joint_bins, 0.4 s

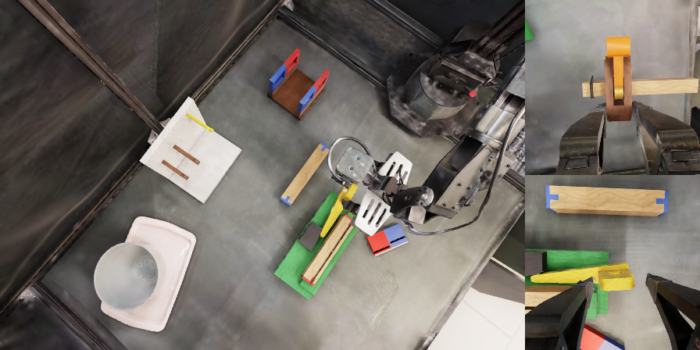R joints 12 -1 32 -24 62 107, 13 -153 91, 35 4 -93, 12 -99 0, 50. L joints -31 4 16 3 67 -25, -180 153 126, 1 -6 -100, -99 15 -1, 24. Camera 97 35 766, 12 -14 -98, -77 -64 0

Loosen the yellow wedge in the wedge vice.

126 122 120 141 130 65 200 128 128 128 128 128 128 0
